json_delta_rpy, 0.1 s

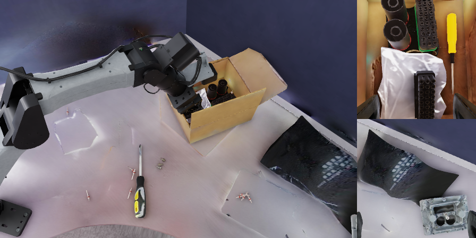R 270 -447 299, 45 -1 -89, -2 -100 1, 98. L 424 -5 95, 32 -39 -86, -76 -64 1, 68. Camera -24 -103 811, 46 14 -88, 29 -96 0

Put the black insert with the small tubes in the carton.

{"left": {"position": {"x": 2.8, "y": 4.0, "z": 10.3}, "rotation": {"roll": -1.8, "pitch": -1.5, "yaw": -0.2}, "grip": 1.00}}
